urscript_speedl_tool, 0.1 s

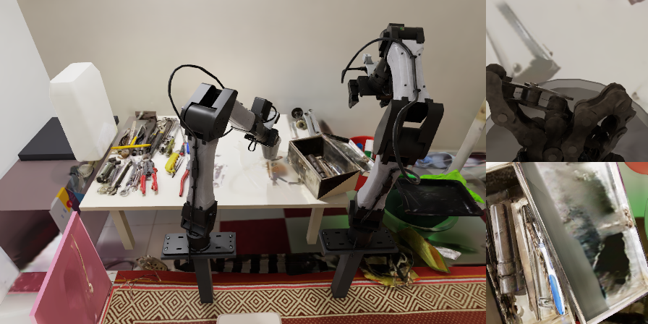R 373 433 829, 0 89 45, 100 0 1, 94. L 95 650 959, 34 68 65, 88 1 -47, 21. Camera 730, 0 62 78, 100 0 0

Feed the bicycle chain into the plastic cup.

speedl(in_tool([0.000, 0.000, 0.000, 0.00, 0.00, 0.00]), a=5) # right
rq_move(0) # right
speedl(in_tool([-0.008, 0.006, -0.004, 0.00, 0.00, 0.00]), a=5) # left
rq_move(255) # left
